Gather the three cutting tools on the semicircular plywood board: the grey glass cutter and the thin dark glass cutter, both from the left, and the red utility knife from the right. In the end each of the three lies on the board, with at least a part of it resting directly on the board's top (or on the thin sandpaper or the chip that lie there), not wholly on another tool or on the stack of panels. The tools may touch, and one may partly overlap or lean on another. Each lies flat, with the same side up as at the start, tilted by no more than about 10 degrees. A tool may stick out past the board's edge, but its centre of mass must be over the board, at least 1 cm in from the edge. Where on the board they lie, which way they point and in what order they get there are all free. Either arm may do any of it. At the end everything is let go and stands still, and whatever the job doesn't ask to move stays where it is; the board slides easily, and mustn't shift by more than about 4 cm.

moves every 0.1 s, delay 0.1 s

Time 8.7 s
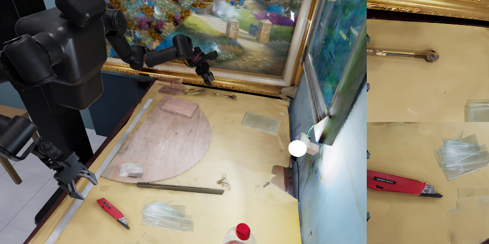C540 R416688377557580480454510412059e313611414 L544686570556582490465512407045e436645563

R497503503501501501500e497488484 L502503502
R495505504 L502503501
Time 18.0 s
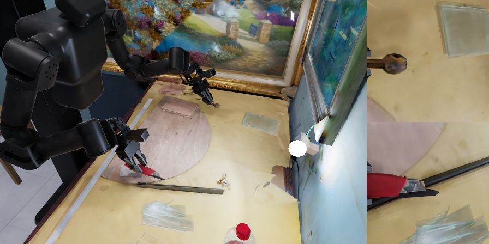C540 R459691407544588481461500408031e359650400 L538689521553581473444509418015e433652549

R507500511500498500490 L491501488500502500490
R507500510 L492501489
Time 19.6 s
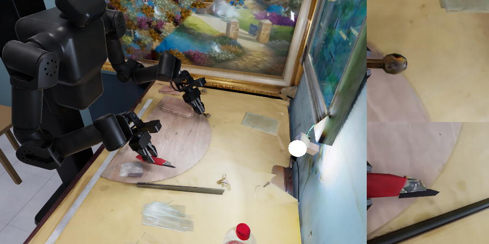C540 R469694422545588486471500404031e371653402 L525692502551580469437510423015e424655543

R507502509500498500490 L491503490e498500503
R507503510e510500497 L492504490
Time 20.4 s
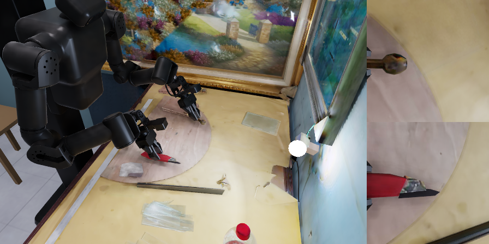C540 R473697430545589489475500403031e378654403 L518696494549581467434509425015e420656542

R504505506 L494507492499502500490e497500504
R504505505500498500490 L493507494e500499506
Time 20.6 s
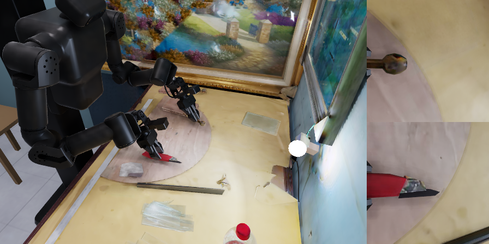C540 R474698431545589489476500403031e379654402 L517696492549580466434509426015e419656541

R504504504 L495505496
R504503503 L496505495
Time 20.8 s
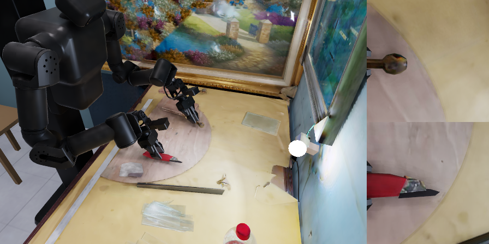C540 R475699432545589490477501403031e379654402 L517698491549580465433509426015e419656542

R503503504 L496505495500501500490
R503502504 L496504495
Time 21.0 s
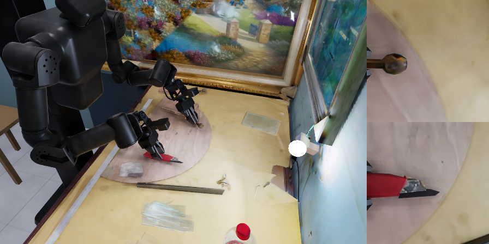C540 R475700432545589490478500403031e380654402 L516698490549580466433509426015e419656542

R503502503e505498494 L496505497
R503503502e505498492 L497505498e501499505
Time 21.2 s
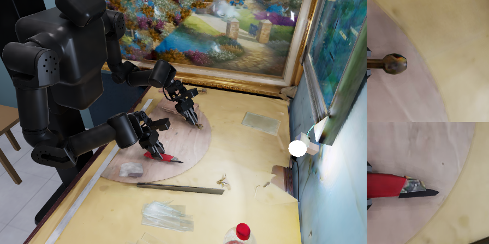C540 R476701433545589490478500403031e380654402 L515699489549580465433509427015e418656542

R501504500 L498506498e502499506
R501503501 L499505500
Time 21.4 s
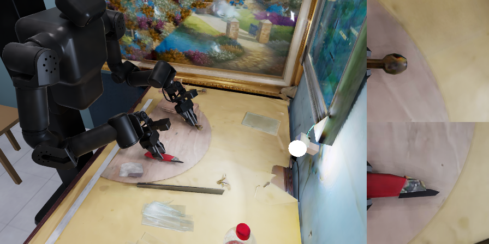C540 R476701434545589490478500403031e381653401 L515700488549580465433509427015e418656542

R501503500 L499505499
R502503501 L498505499
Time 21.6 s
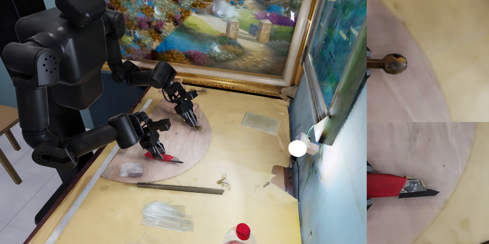C540 R476702434545589490478500402031e381653401 L515701488549580465433509427015e418656543

R502503501 L498506498
R502503501 L497506497
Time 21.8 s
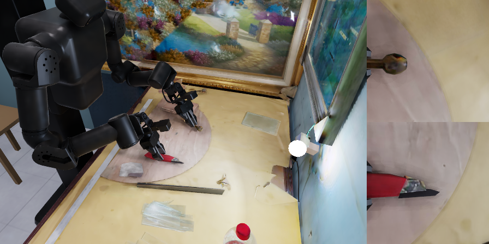C540 R476703434545589490478500402031e381653401 L515702488549580465433509427015e418656543

R502503501 L498505498e502499506
R501503501e504499495 L498505498e503498507
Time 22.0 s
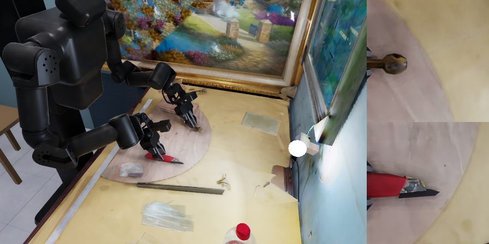C540 R476704434545589490478500402031e381653400 L514703487549580465433509427015e418656543

R502502501e504498494 L499505500
R501502500 L499503499
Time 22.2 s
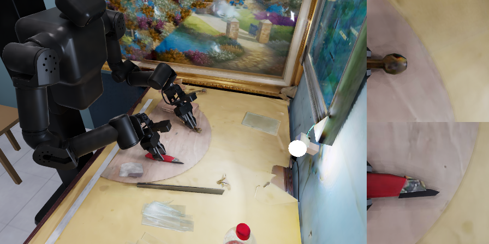C540 R477704434545589490478500403031e382653400 L514704487549580465433509427015e418655544

L499502500
hold
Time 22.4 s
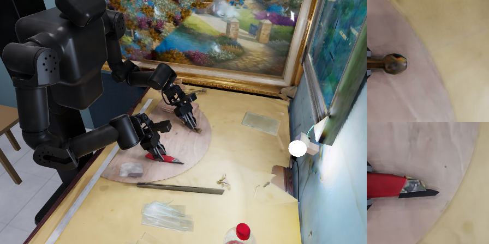C540 R477705435545589490478500403031e382653399 L514704487549580465433509427015e418655544

hold
hold
R501499500500499500528 L500500500500501500532
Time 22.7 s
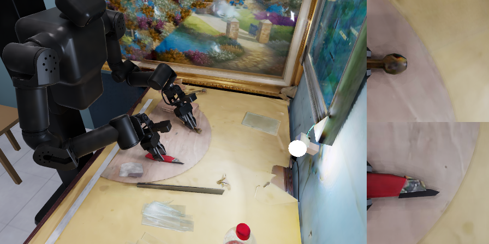C540 R477705435545589490478500403031e382653399 L514704487549580465433509427015e418655544

R501498500500499500528 L500499500500501500532
R498490501500500499525 L498492502500500500527
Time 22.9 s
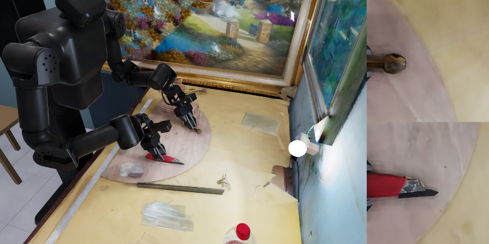C540 R477704435545589490478500402042e382653399 L514704487548580465432509427028e418655544

R495483501499500498508 L497485504500500500509
R490474502499500494500 L496477511
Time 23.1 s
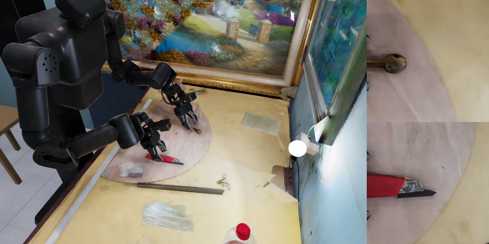C540 R477703435546588490478500402056e382653399 L513703487548580465432509427044e418655544

R485468503498500492500 L494473518500499500500
R477463505498500492500 L494470527499493499500
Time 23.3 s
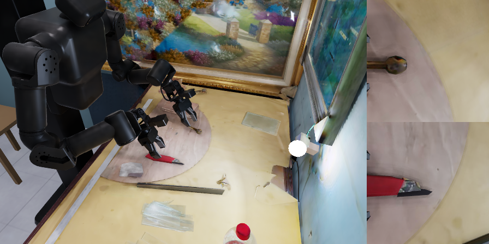C540 R475696435550586488478500402058e379653398 L512698490548580465432509427045e418655547

R473460508499499491500 L493469532499489499500
R482477505499499495500 L496481521499492499500e492499505
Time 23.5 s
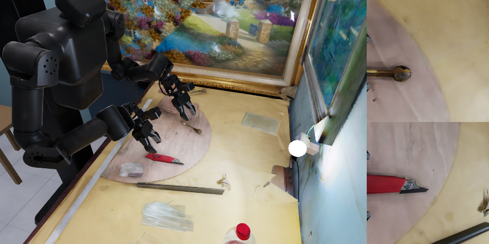C540 R470688436556582487478500403058e374652397 L510692495550580467436508423045e416654548

R492494503e489501507 L500492507
Re495502508 L500499502
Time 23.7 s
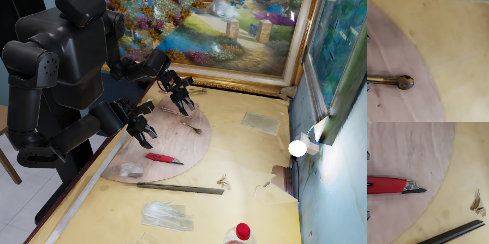C540 R468684437558580487478500402058e370651396 L510689498552580469440508420045e415654549

L501499502
L501499501
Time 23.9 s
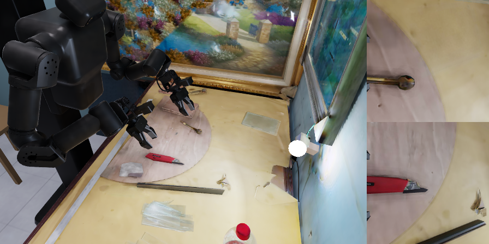C540 R467684437558581487478499402058e370652398 L509689499552580469440508420045e415654549

L501498501
hold
hold
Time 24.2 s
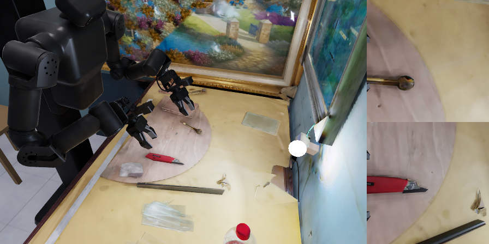C540 R467684437558581487478499402058e370652398 L510689499552579469440508420045e414654549

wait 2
L502500505500499500500e500500500
L507498518499494500500e497500499
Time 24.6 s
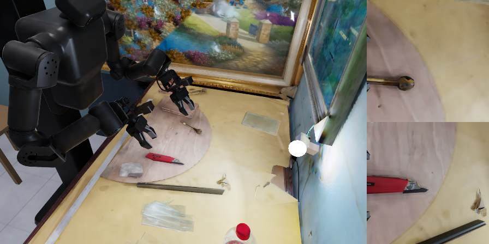C540 R467684437558581487478500402058e370652398 L510689499552579469440508420045e414654549

L513496538498487500500e492501496
L514496557497481499500e486502492
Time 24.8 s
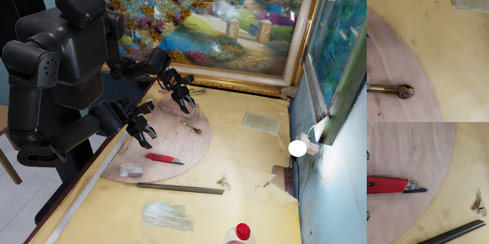C540 R467684437558581487478500402058e370652398 L512688504554579471445508417045e414654549

L510498574497476499500e481502491
L501501586497473500500e478501491
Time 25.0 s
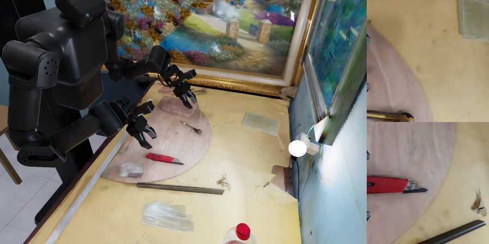C540 R467684437558581487478500402058e370652398 L515687516558578478458506410045e411655547

L490504594498472501500e477500490
L479506596499473501500e476500490
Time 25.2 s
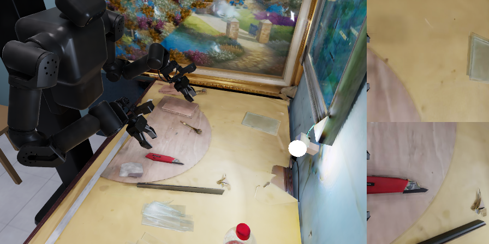C540 R467684437558581487478500402058e370652398 L514687534562578488475504403045e407655546

L470507590500474502500e477499491
L465507578501477502500e480498492
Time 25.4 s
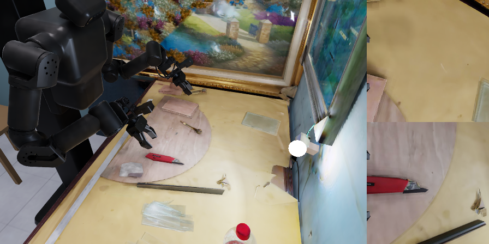C540 R467684437558581487478500402058e370652398 L510688553562578499494504400045e402655544

L468505559501483502500e484498493
L478503536501490501500e490499495
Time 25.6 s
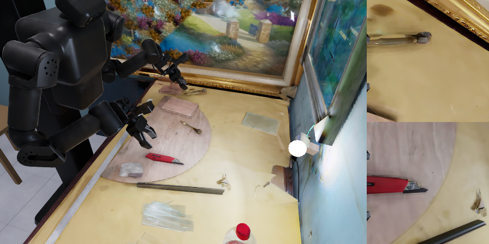C540 R467684437558581487478500402058e370652398 L505689565561579507506504400045e399654543

L491501515500495500500e495499498
L497501502
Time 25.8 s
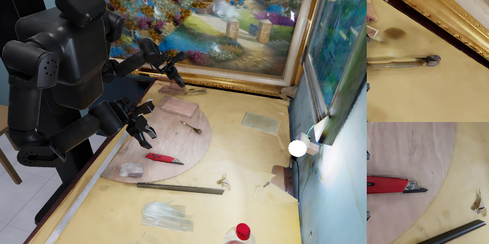C540 R467684437558581487478500402058e370652398 L500690574559579513514505401045e397654542

hold
hold
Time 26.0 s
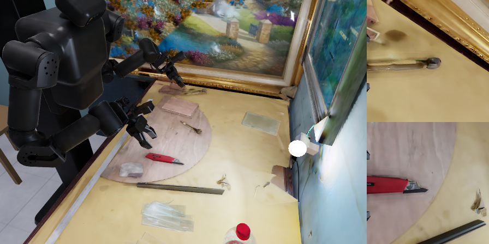C540 R467684437558581487478500402058e370652398 L500690574559579513515505401045e396654542

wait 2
L506502501
L512503502
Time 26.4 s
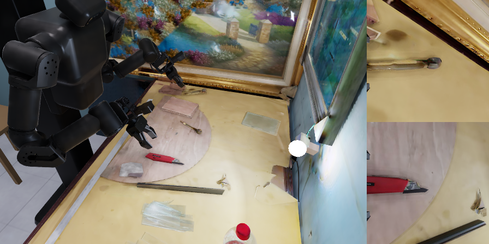C540 R467684437558581487478500402058e370652398 L500690574559579513516505401045e397654542

L515503502
L516503501499500500500
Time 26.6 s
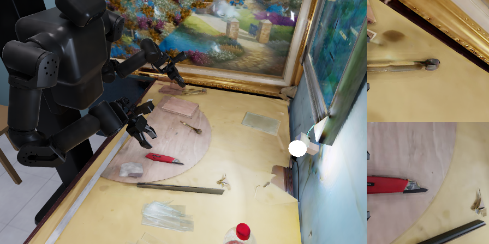C540 R467684437558581487478500402058e370652398 L502691575559580513516505401045e399654542

L511502500
L511503500
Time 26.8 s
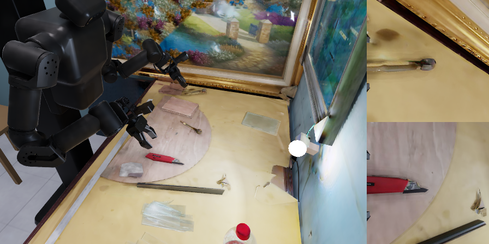C540 R467684437558581487478500402058e370652398 L505691575559580513516504401045e401655543

L513505501499499501500e511499509
L516505501e513499510
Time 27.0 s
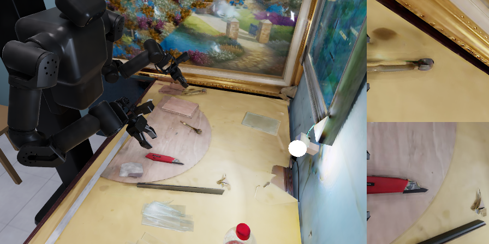C540 R467684437558581487478500402058e370652398 L507692575559580513516504401045e403655543

L514504504
L511504502
